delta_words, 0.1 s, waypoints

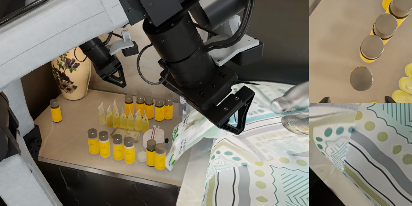R 95 300 461, 44 86 27, 52 0 -85, 98. L -98 487 907, 51 84 16, 30 0 -95, 37. Camera 615, 0 53 85, 100 0 0

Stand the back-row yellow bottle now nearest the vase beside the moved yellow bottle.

R right 0 tipaway 0 L right 2 down 3 near 3 tipleft 1 open 1
